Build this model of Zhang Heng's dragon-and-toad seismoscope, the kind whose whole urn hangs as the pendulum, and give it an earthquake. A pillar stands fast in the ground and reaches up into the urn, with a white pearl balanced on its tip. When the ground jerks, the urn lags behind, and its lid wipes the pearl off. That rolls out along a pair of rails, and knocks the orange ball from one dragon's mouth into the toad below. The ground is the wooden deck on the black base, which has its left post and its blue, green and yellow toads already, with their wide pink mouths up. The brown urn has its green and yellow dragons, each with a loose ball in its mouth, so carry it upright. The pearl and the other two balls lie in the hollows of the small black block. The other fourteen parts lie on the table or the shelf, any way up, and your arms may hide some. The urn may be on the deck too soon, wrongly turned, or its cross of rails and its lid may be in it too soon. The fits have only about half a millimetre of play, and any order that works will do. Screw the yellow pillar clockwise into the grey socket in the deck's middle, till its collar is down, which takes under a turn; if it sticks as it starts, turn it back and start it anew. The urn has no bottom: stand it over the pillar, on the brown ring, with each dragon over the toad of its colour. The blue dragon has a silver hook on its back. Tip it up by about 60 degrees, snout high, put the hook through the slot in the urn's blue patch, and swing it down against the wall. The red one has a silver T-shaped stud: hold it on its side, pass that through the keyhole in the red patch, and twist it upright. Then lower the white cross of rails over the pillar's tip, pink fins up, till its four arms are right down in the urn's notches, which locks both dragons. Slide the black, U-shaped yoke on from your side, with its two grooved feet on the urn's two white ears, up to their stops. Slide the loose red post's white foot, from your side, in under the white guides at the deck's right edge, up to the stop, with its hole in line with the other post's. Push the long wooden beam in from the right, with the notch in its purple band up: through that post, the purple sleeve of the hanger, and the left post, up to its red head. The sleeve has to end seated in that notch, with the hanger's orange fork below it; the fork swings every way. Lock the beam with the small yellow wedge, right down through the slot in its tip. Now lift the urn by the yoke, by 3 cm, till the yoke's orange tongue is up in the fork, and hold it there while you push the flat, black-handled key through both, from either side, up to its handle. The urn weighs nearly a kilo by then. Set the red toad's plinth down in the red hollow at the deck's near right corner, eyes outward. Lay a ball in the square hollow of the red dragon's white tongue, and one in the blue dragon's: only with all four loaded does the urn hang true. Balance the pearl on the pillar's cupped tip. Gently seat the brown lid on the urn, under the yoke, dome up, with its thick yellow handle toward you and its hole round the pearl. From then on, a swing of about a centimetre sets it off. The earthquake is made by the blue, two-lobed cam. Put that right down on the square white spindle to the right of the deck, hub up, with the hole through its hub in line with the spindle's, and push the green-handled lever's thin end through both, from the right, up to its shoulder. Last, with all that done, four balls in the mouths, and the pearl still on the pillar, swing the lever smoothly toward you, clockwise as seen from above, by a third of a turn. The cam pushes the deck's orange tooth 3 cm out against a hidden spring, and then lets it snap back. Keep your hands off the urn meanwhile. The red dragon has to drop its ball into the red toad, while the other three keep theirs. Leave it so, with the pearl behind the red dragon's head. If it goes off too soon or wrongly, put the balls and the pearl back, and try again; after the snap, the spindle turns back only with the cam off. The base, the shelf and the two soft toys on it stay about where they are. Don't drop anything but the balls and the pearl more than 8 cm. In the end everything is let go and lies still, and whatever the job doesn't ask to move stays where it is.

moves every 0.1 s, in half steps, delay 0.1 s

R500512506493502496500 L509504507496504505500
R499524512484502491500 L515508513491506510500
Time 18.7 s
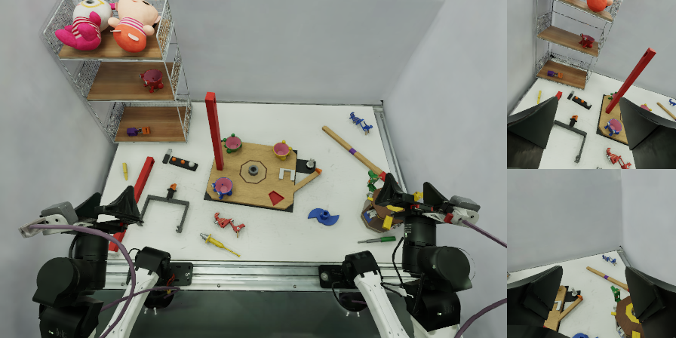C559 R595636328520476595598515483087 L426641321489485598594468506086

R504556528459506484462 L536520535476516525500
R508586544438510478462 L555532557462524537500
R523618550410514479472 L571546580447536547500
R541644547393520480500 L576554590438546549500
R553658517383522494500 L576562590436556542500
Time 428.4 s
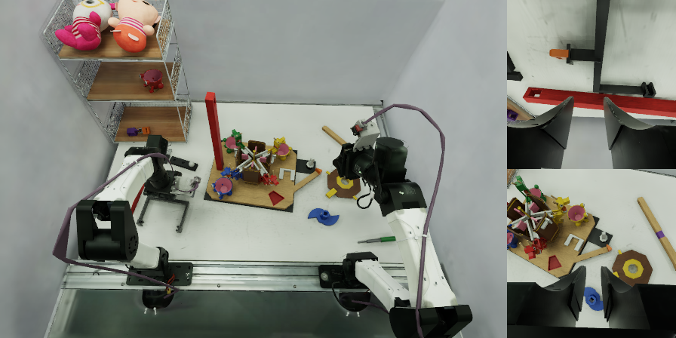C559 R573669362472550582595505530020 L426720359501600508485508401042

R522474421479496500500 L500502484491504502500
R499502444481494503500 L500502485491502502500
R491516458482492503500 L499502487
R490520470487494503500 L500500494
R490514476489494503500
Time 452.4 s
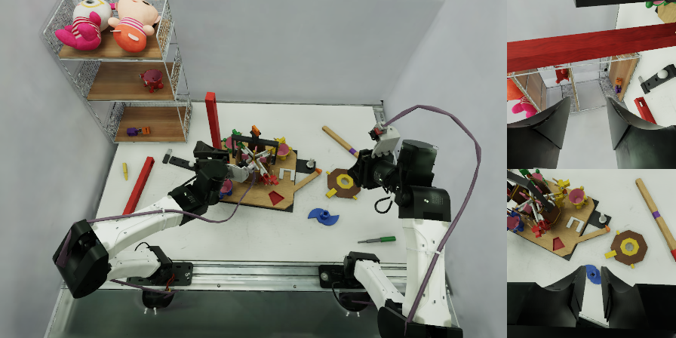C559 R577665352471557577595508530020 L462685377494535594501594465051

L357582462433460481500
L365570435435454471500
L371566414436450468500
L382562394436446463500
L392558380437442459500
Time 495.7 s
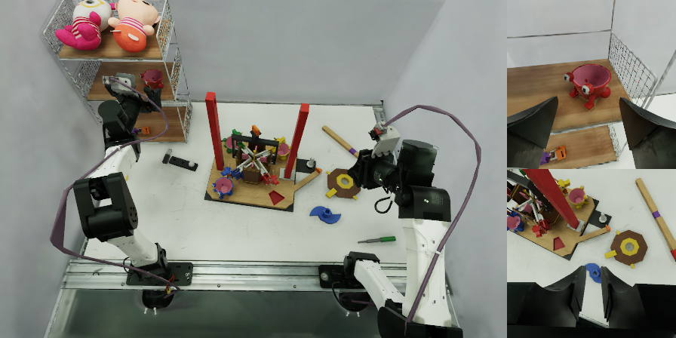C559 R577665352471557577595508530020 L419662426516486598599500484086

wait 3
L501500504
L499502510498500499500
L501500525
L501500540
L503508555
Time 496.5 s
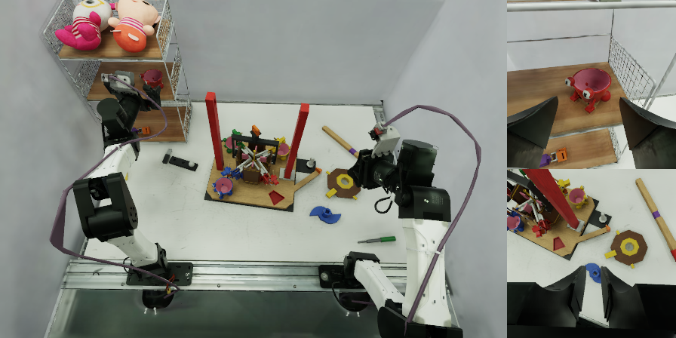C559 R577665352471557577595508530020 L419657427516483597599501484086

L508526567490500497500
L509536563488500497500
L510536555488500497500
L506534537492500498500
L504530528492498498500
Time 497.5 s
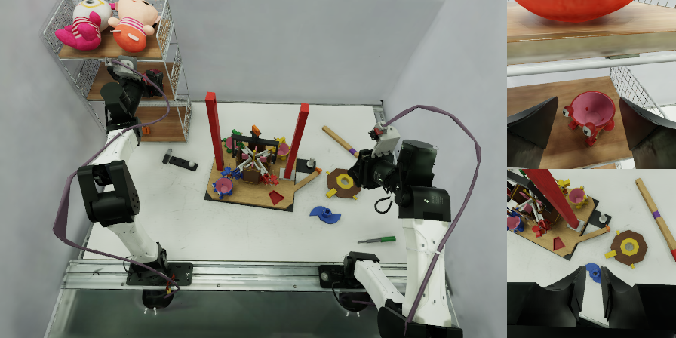C559 R577665352471557577595508530020 L420656437517484597599501483086

L503528513
L502518509
L499504502
L499494498
L499492498
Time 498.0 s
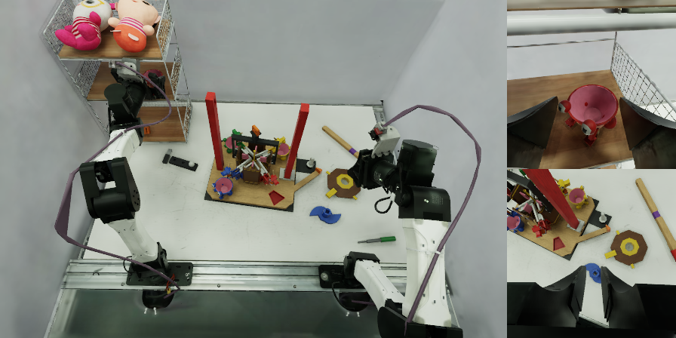C559 R577665352471557577595508530020 L421661439517487598599499483086

L501492498
L501492498
L499492498
L499492498
L501492498
L501494498
L501494498
L501494498502500501460
L501494498502500501460
L501494498502500501460
L499494498502500501460
L499494498502500501460
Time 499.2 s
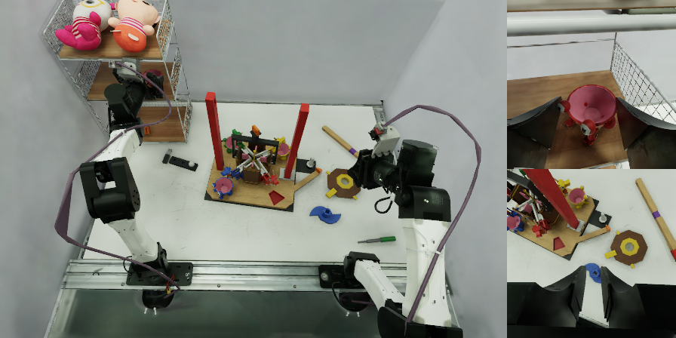C559 R577665352471557577595508530020 L421661439517487598599499483075

L499494498
L501494498
L501494498
L501492498
L500486485
L499480473
L499480444
L502488419
L504500405
L497506406
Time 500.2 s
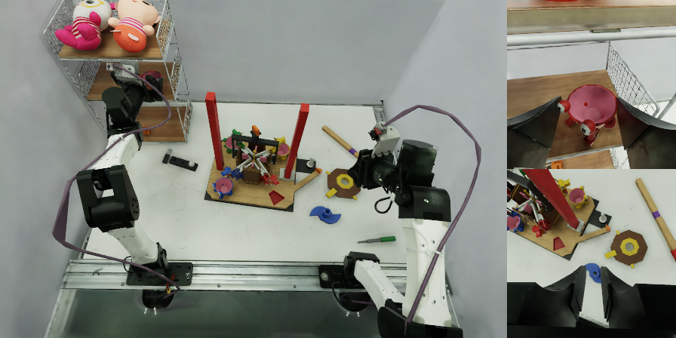C559 R577665352471557577595508530020 L422657430517486598599500483075

L494512426
L494516446
L496518472
L497524487494502500490
L498526493492502500490
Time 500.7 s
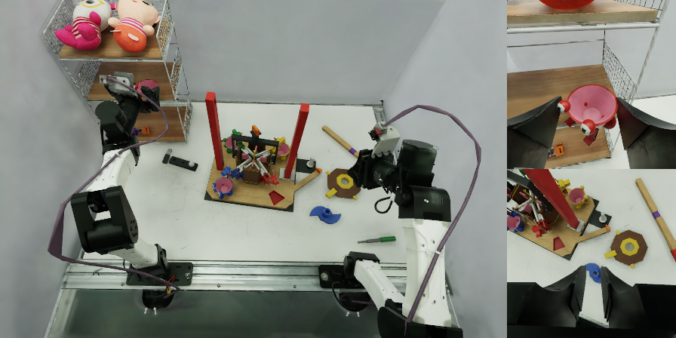C559 R577665352471557577595508530020 L422655420516484597599500484075

L495524495494502498490
L495524495494502498490
L495524495492502498490
L497522495494500498490
L499514498
L502510499
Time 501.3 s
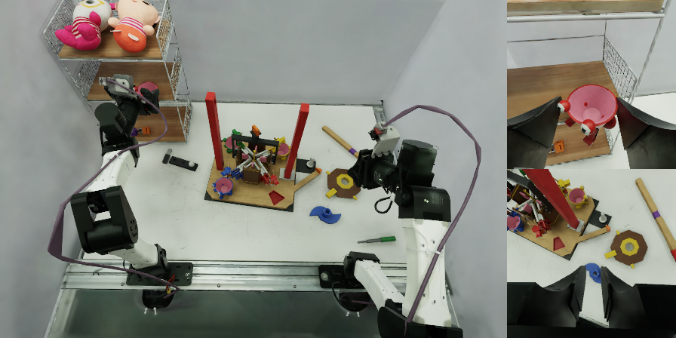C559 R577665352471557577595508530020 L421658419516486598599499483075

hold
hold
hold
L504504493496502501490
L506508487493502502490
L515510461489504503490
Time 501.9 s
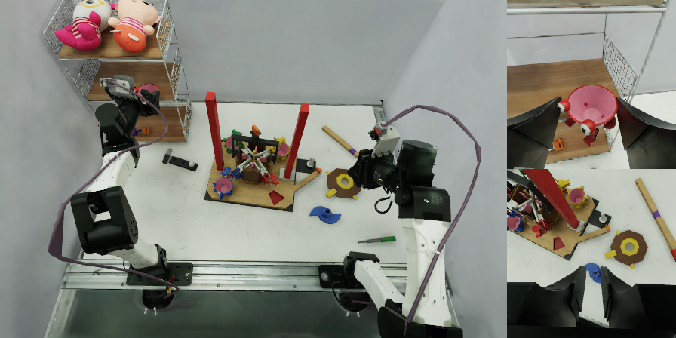C559 R577665352471557577595508530020 L422658419517487598599499483075

L521514439484506504490
L529516421482508505490
L530516415482508505490
L527522427481506507490
L534534433480502505490
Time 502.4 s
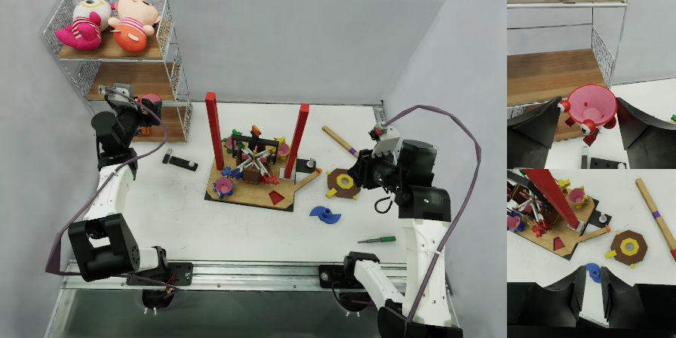C559 R577665352471557577595508530020 L427656403520493598598498479075

L541542437476500504490
L539546449477498502490
L551538452479496502490
L552534454481492501490
L559538452479490500490
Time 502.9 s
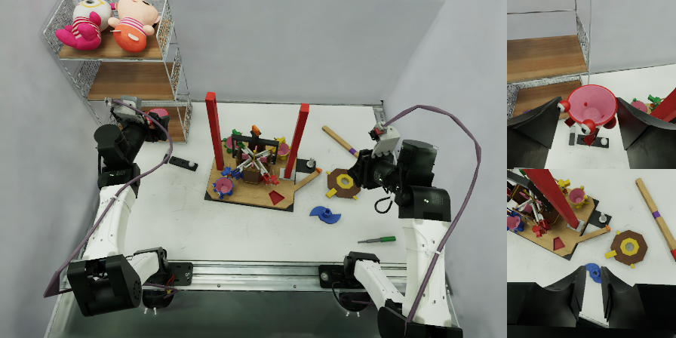C559 R577665352471557577595508530020 L436658391522500598597496478075

L538534469481488501490
L528532466482486503490
L525536461481484503490
L536538446481486503490
L534530452483490501490
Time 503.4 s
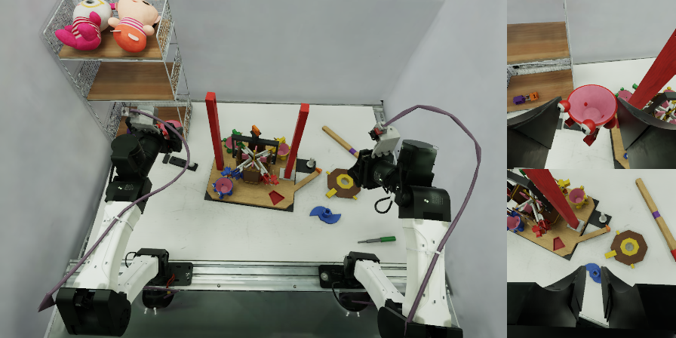C559 R577665352471557577595508530020 L447660381521507598598495480075

L526534451483488501490
L522544452479486500490
L528552446475486501490
L544560448469490500490
L545568459465488498490
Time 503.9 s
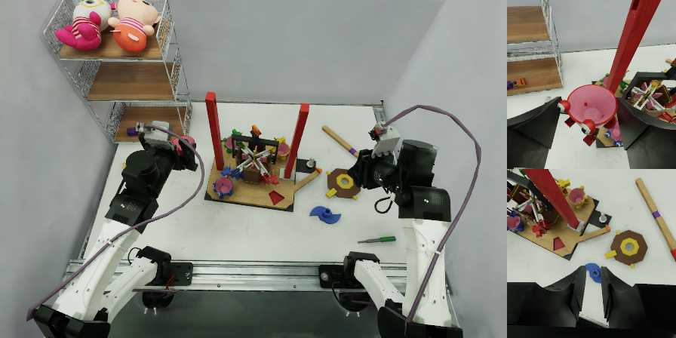C559 R577665352471557577595508530020 L457662368523513597597492478075

L541570474465486500490
L543568481466484503490
L548562484467482505490
L556558487469482506490
L538534492480484505490
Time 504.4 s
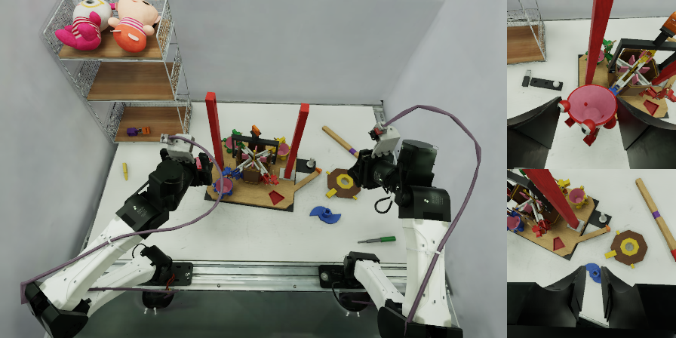C559 R577665352471557577595508530020 L470676360522534592598489481075

L535526487486482506490
L537518479492482508490
L553520473490482512490
L545520480492486512490
L538520477496484513490
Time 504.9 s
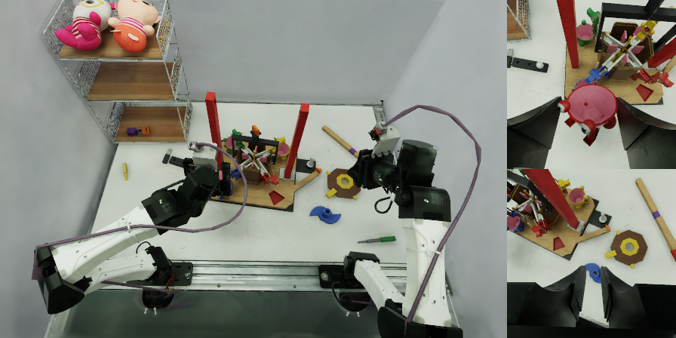C559 R577665352471557577595508530020 L482684354519545587598493483075

L537516473502484515490
L552512465506484516490
L543508473506488514490
L542508483511482511490
L543504489514478510490
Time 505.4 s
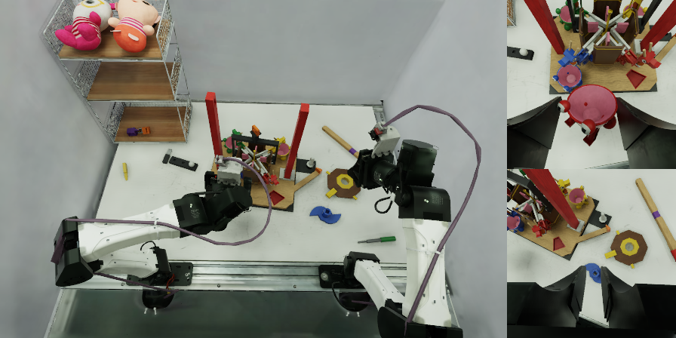C559 R577665352471557577595508530020 L492689347515547587599498484075

L555500489516478509490
L572508489519478507490
L567512498521476506490
L559510506522474504490
L561512505524476503490
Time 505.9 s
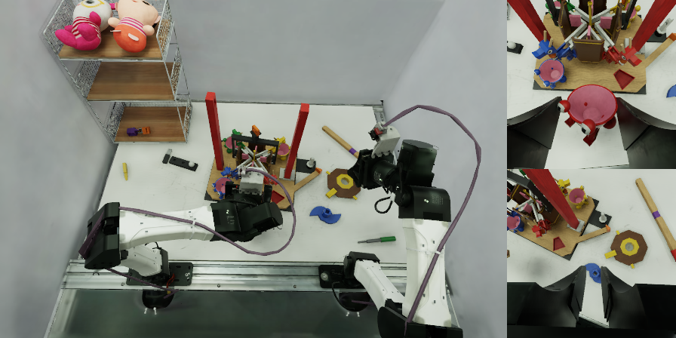C559 R577665352471557577595508530020 L507694344507544590600500492075

L562516503526478503490
L558514500528480504490
L559522496528484504490
L558526493530486504490
L554522494530490504490
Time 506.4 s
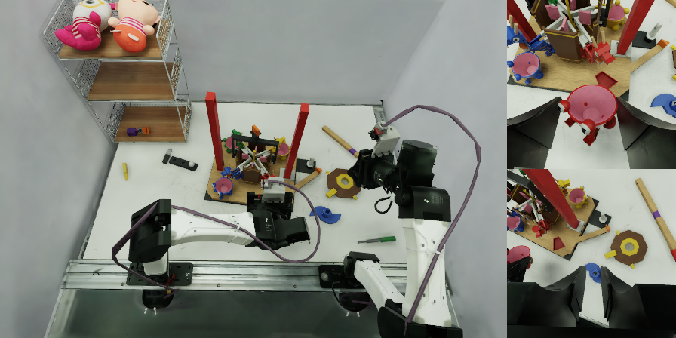C559 R577665352471557577595508530020 L521700342501537593600497501075

L552532494530492504490
L543536495529494506490
L532526499527496508490
L520526504523496508490
L510522507521498508490
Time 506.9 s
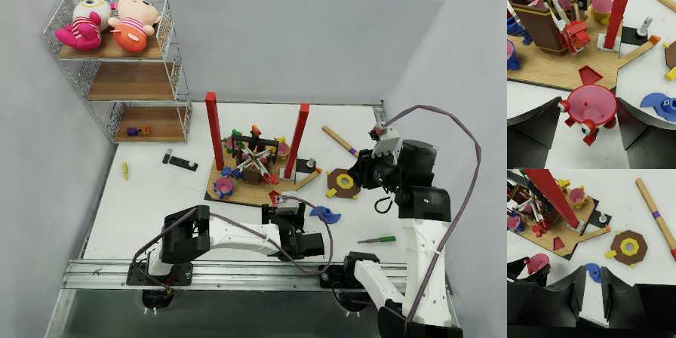C559 R577665352471557577595508530020 L529710341499531595600496503075

L509520511519498505490
L506522510519498507490
L495528509517498513490
L487532509515498519490
L483530508517498521490
